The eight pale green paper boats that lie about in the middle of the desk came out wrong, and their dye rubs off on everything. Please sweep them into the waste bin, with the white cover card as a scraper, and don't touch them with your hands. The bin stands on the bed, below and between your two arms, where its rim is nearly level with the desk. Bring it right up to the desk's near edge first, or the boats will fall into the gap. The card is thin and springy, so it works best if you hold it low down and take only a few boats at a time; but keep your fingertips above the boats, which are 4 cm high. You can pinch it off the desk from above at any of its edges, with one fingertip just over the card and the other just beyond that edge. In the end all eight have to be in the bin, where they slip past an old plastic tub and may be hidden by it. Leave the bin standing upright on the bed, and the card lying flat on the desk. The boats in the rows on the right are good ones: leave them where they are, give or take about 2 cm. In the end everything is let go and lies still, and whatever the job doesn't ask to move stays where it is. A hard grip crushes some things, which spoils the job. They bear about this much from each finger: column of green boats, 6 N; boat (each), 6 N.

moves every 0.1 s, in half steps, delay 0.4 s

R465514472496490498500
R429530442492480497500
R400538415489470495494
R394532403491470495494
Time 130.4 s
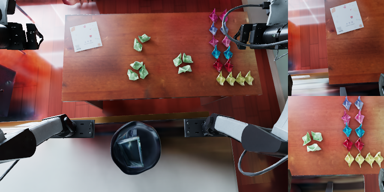C579 R589625320498589545600500504098 L412625315499588547600501501098

R400532401491474495494
R404540402487478493500
R410546402483480492495
R413546405483484492500
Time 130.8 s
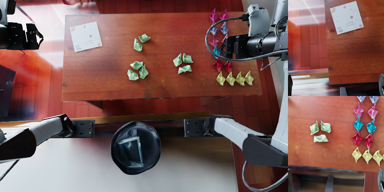C579 R579630314495591541599499515096 L412625315499588547600501501098

R417546405485486492495
R419544407487488491500
R421544408487490491500
R422544412489490491500
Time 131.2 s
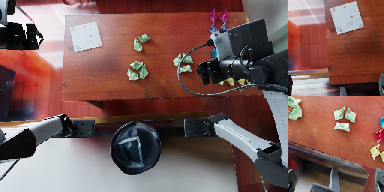C579 R557636297487593534591498540088 L412625315499588547600501501098

R422550414489490489494
R418552415491488491494
R418554415493486493494
R418556413493484493500
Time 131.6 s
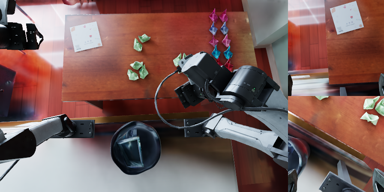C579 R540643281485596525582498557085 L412625315499588547600501501098

R422560412495482493500
R421562408495482493500
R427566406495480493494
R428570401495478493494
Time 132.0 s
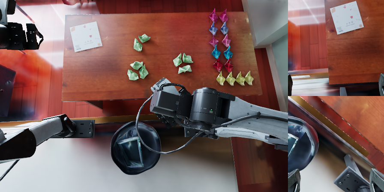C579 R527651267488598517574497568078 L412625315499588547600501501098

R432570399495478493494
R436572395495476493500
R435568393495476494500
R435566391496476496500
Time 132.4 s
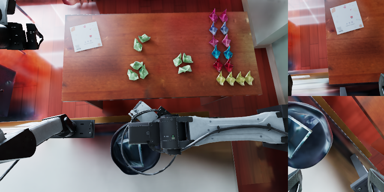C579 R513664250492599513561494579073 L412625315499588547600501501098

R437568390495476494495
R439570390495476493495
R444570394497476492495
R450570395497474490500
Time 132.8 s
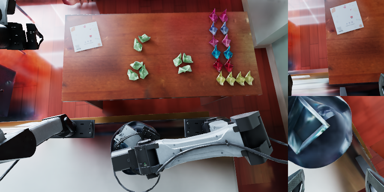C579 R503678233497599512547491588069 L412625315499588547600501501098

R463562408497478492500
R475556420497482492500
R491546439499488492500
R498540448499494494500
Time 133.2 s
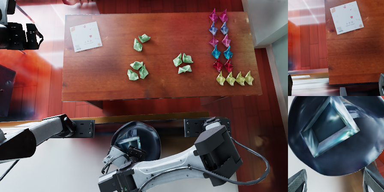C579 R493691216499599511534490593063 L412625315499588547600501501098

R503536453
R505536457
R505524469
R506514481
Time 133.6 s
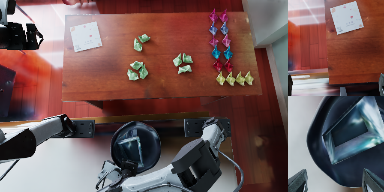C579 R488700205500600510526491596062 L412625315499588547600501501098

R505504491
R504502496
R506502495
R506502497
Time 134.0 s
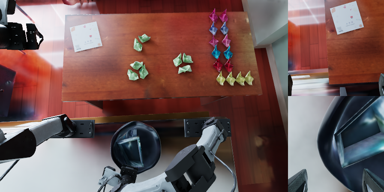C579 R488705198501600510524491597062 L412625315499588547600501501098

R508502499
R510502501503500494500
R510502503
R508500503
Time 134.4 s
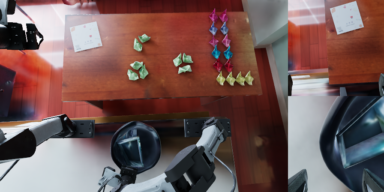C579 R488706198500600509525491597062 L412625315499588547600501501098

R506500503
R504500502
hold
hold
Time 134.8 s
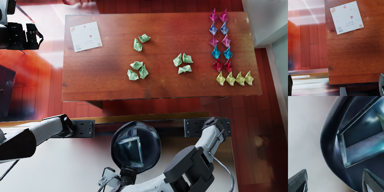C579 R488706197502600510525490596062 L412625315499588547600501501098

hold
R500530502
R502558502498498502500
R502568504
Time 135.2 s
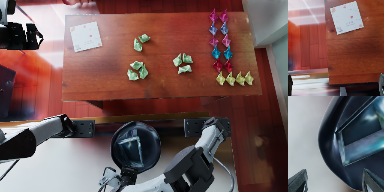C579 R489706197503599510525489596062 L412625315499588547600501501098

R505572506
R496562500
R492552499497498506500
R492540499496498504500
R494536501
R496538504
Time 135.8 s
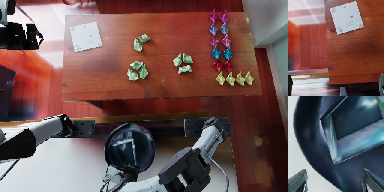C579 R491715198504599511524488596062 L412625315499588547600501501098

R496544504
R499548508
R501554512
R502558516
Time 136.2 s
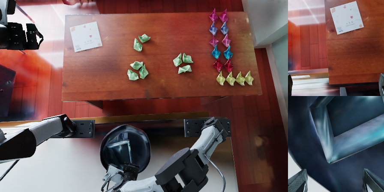C579 R490718198503599510525490596062 L412625315499588547600501501098

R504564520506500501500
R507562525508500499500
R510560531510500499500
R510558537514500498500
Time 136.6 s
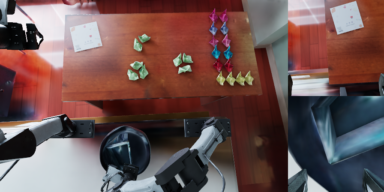C579 R490719196503600507525493597062 L412625315499588547600501501098

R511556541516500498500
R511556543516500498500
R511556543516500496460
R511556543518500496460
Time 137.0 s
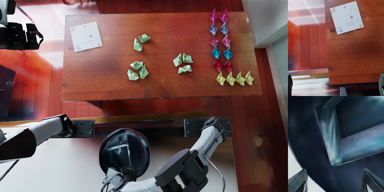C579 R489720193501600502524498597062 L412625315499588547600501501098

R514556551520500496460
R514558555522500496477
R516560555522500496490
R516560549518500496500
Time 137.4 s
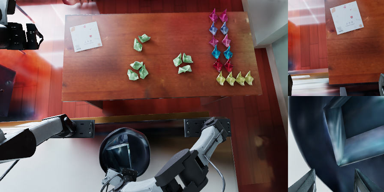C579 R488719192500600500524500597033 L412625315499588547600501501098

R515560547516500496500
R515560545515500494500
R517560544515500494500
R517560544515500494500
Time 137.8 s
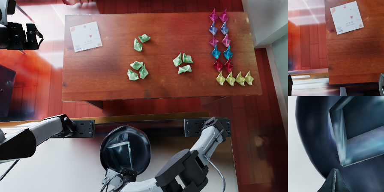C579 R488719193500600503524497597000 L412625315499588547600501501098

R517560544515500494500
R515560545515500494500
R515560543515500494500
R515560543513500494500
R515560543514500496500
R515560541514500496500
R517560542513500494500
R517560542515500494500
R517560542513500494500
R517560542513500494500
R517560542513500494500
R500500500500500500500
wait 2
R494502503
R494504503
R494504501
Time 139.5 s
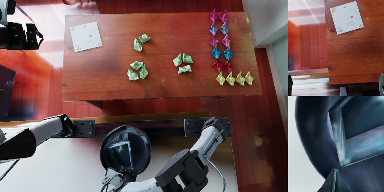C579 R489719193500600504524496597000 L412625315499588547600501501098

R492490501502500502517
R492476501506500499517
R488466501508502499531
R487458506512502497518
R475470513514502496524
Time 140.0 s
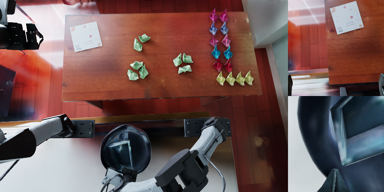C579 R489719193500600504524496597000 L412625315499588547600501501098

R466482516513502494515
R462500520511502495518
R461510525511500495511
R475526531509500495507
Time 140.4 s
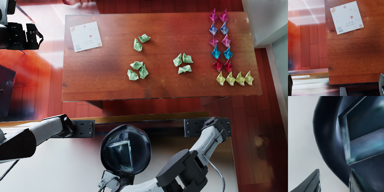C579 R485714191499600504524497597037 L412625315499588547600501501098

R489538527509498495500
R503542526507496495500
R502544520506496497500
R498540516
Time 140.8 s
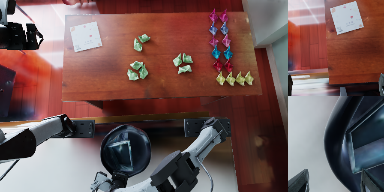C579 R478714190499600505525495597059 L412625315499588547600501501098

R498540516
R498536516
R498532516
R498524516
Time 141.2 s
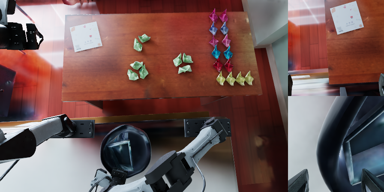C579 R477720192502600507525493596059 L412625315499588547600501501098

R500520518
R500514518
R502510518
R502508516
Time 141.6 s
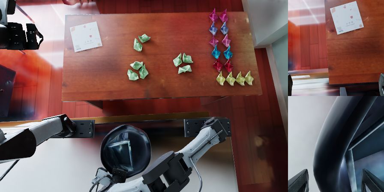C579 R477725192502600507525493597059 L412625315499588547600501501098

R502508516
R502508516506498499500
R502506516
R501504512
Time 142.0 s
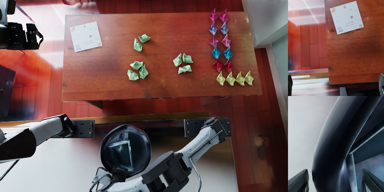C579 R477726192501600507525493597059 L412625315499588547600501501098

R501502506
hold
hold
hold
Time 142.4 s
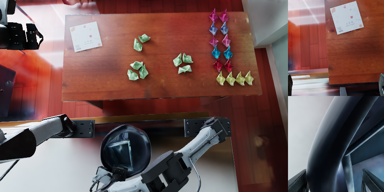C579 R477727194501600508525492597059 L412625315499588547600501501098

hold
hold
R500498498500500500460
R500498498500500500460
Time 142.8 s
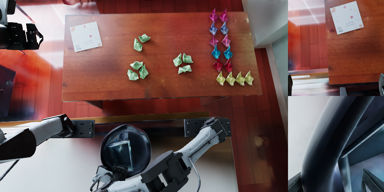C579 R477727195501600509524490597059 L412625315499588547600501501098

R500498498500500500460
R502498500500500500480
R502498500500500500487
R502498500500500500487
R502498500500500500487
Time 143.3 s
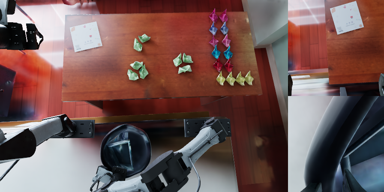C579 R477727194501600509524491597017 L412625315499588547600501501098

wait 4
R502476504502500498490
R505454506504500498490
R518452532
R531452559506500497490
R529452563
R520456572
R506460570499500508490
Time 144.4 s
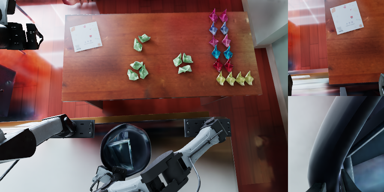C579 R477727194501600509524491597014 L412625315499588547600501501098

R505464562499498510490
R503464564499498510490
R501468560497496512490
R501468560499496512490
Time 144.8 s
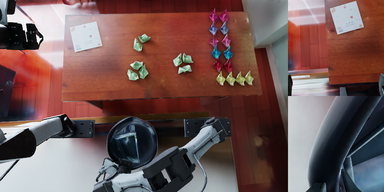C579 R486727205508599512524486596014 L412625315499588547600501501098

R493468541499498512490
R490470533501496512490
R487470530501496512490
R490470533501496512490
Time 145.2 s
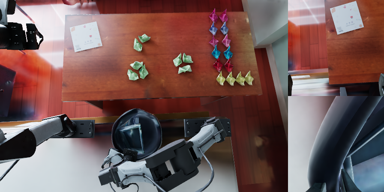C579 R491727215508599511525487596014 L412625315499588547600501501098

R488472536501498510490
R489472531503500510490
R489472527503498510490
R491474525503498508490
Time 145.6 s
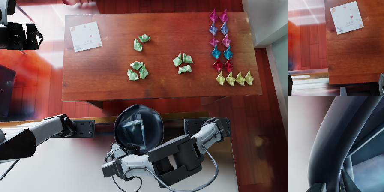C579 R493727220507599511524488596014 L412625315499588547600501501098

R491474527503498508490
R491474529503500508490
R491474523503500508490
R490474517505500507490
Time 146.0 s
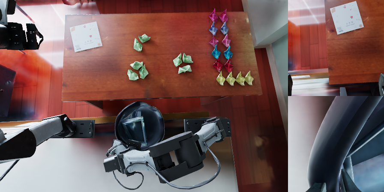C579 R494727224506599510524489596014 L412625315499588547600501501098

R487474512505500507490
R487474510505500507490
R487474510505500507490
R487474512505500507490
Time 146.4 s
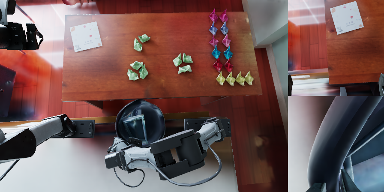C579 R495727226506599510524489596014 L412625315499588547600501501098

R487474510505500507490
R487478508503500506490
R493488507
R499498506
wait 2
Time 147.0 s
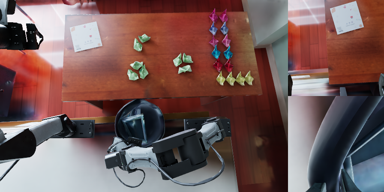C579 R494725227503599510524489596014 L412625315499588547600501501098

hold
hold
R502506498
R502510498
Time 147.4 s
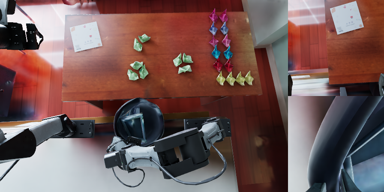C579 R493724228502599511525489596014 L412625315499588547600501501098

R500514498
R500518498
R500522498
R500524498
R500528498
R500530498
R500532498
R500534498
R500532498
R500528500
R500526500500500498532
R500526500500500498532
R502522498500500498525
R499516492
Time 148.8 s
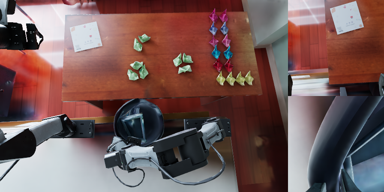C579 R493725227502599511525489596014 L412625315499588547600501501098

R497508488494500503500
R494504487492500503500
R497502488494500503500
R501502490
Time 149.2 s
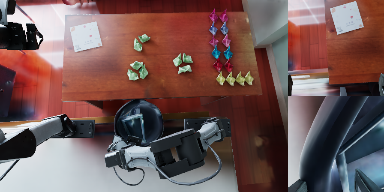C579 R494727229504599514524485596045 L412625315499588547600501501098

R503502494
R506502495
R506502497
R506500497
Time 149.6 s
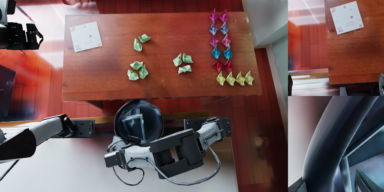C579 R492728228502599513524487596045 L412625315499588547600501501098

R506500499
R504500502
R504500504
R504500502
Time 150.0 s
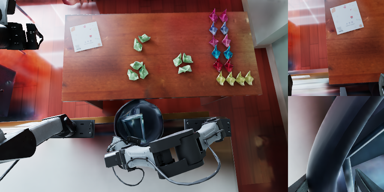C579 R492728228502599512524488596045 L412625315499588547600501501098

R504500502
R504500502
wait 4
R500454500 L505522511498484498494
R500410500 L511542523497468494494
R499368508500500504500 L514560533495454493491
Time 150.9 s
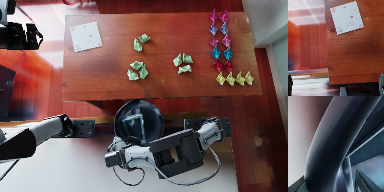C579 R493728228502599512524488596045 L412625315499588547600501501098

R489342513499500510500 L508558537497444494494
R487350544499496522500 L503554544501438494492
R494372575499494528500 L501558546501434494494
R502398608502492536500 L501562546499432494491
R504414622505488542500 L503562546499432494494
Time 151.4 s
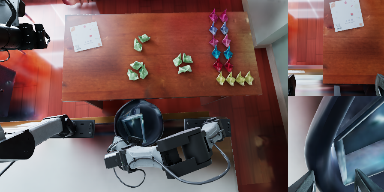C579 R495721228505599512524487596045 L415631317498590543600499508090

R490422622506484550500 L505562544500434496491
R475418620506480556500 L505564542500434496494
R463420619507480558500 L504564538500434496491
R459424617507478560500 L504566538500434496494
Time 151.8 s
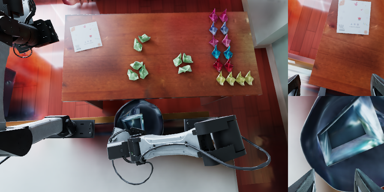C579 R496699240491599510526493596045 L418642323488592538593496538078

R455434618507478558500 L504566536498434496491
R453440618507476558500 L506566534498436496494
R447446621510476555506 L508564533498436496491
R443450621513478557506 L508558535500436496494
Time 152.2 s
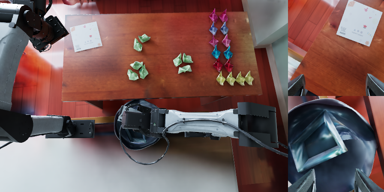C579 R499691258474596511526496597045 L421651329482593532580495559069

R439456622514478555506 L508554537502436496491
R438468624514480551500 L508554537500438496494
R440470628514480551505 L510556533498438498491
R433456634518482554500 L512558533496438498494
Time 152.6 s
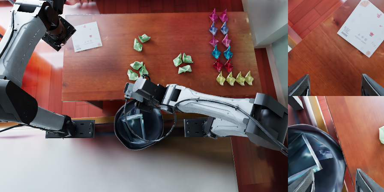C579 R498685282452587512525500597049 L424665335478595520557496582057

R428440641523484558505 L513560527494438497492
R430438643525484558500 L513562523494440497494
R435440636522484554505 L512560515490442497492
R444444629522486550500 L515558510487444495495
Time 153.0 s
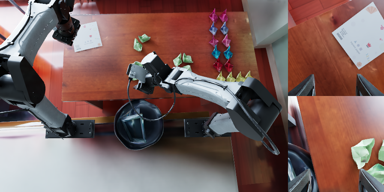C579 R496688301439579511523504597055 L426674342477596514531494595046

R450446612521486546500 L515552504487450495494
R455448598521486542500 L514548496487456495500
R461450581518488536500 L513540488485464496495
R466452570518488532500 L511534487485468496500
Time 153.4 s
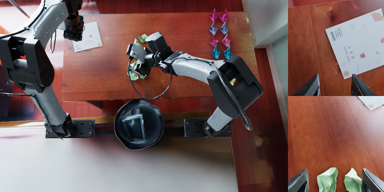C579 R490688323425565514522505597061 L428684350476597507503494600036

R472454554515490528500 L508526483486476498500
R476458541515492522500 L506522479486482500500
R481462526512494519500 L503514475484488500500
R482462520512494515500 L501512476486492502500
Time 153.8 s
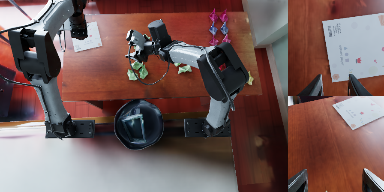C579 R486687337417553514520504598061 L430691354479598502483494598030

R484464518512494515500 L501510474486496502500
R486466518510496513500 L499510472484498502500
R486468518510496513500 L499510472484498502500
R488470517509496511500 L499510472484498502500
